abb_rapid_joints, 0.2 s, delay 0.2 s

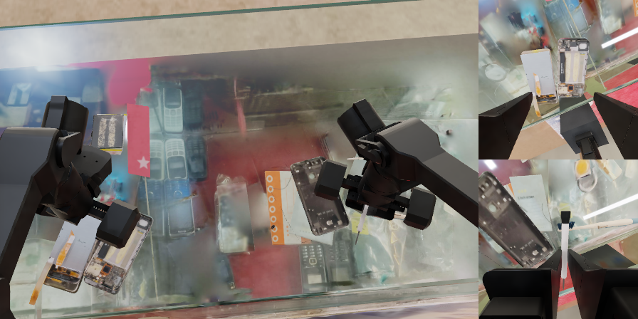R joints 20 100 67 -58 0 45, 279 -197 56, -2 -1 -100, -43 -90 2, 5. L joints -7 93 76 -75 0 21, 274 265 126, -3 1 -100, -47 -88 1, 78. Camera -6 49 920, 42 -4 -91, -9 -100 0
T_ROB_R: MoveAbsJ [20.0,99.8,66.9,-58.4,0.2,45.4], vmax, fine, tool0;
T_ROB_R: g_MoveTo 5.4;
T_ROB_L: MoveAbsJ [-7.4,93.0,75.8,-74.7,-0.2,20.7], vmax, fine, tool0;
T_ROB_L: g_MoveTo 78.3;

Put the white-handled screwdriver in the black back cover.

T_ROB_R: MoveAbsJ [24.5,114.2,83.3,-60.4,0.4,23.7], vmax, fine, tool0;
T_ROB_R: g_MoveTo 1.6;
T_ROB_L: g_MoveTo 77.6;
